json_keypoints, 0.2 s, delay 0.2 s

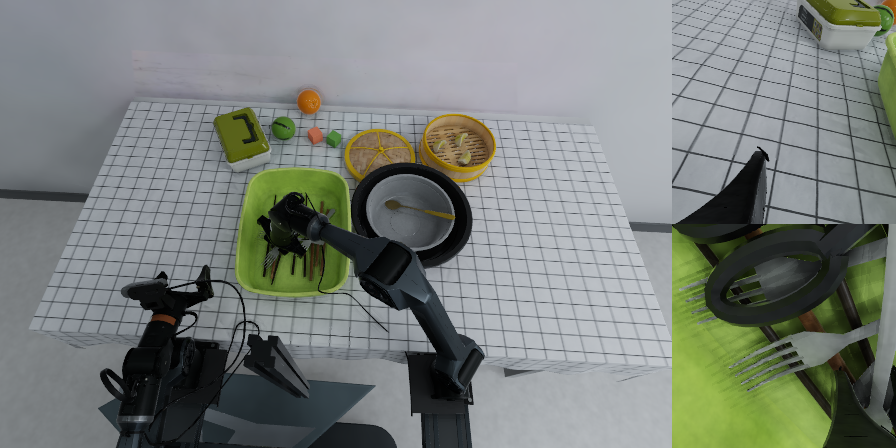R 289 114 27, 3 21 -98, -57 -80 -18, 22. L 172 308 117, 93 5 -37, 13 -97 19, 100. Camera -107 -42 908, 47 1 -88, 4 -100 1
{"right": {"points": [285.6, 89.7, 144.6, 300.8, 131.2, 31.1, 277.0, 97.6, 23.4]}, "left": {"points": [60.7, 302.4, 161.6, 179.6, 249.9, 128.6, 164.6, 366.6, 106.3]}}

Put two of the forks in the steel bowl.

{"right": {"points": [283.8, 90.6, 196.4, 293.7, 124.2, 81.2, 282.4, 108.2, 77.3]}}
